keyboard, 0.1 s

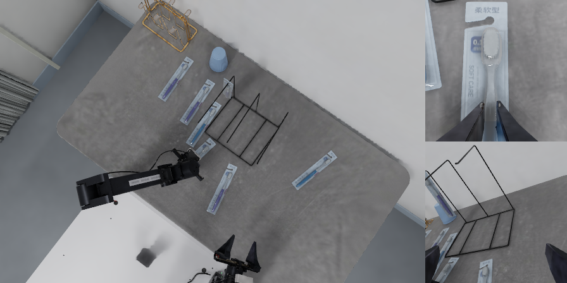R 101 993 -250, 33 13 93, 84 42 -36, 88. L -79 1199 45, 39 85 37, 69 0 -73, 9. Camera 1214, -1 100 10, 100 1 0

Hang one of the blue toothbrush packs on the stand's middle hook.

L> r7 s1 x9
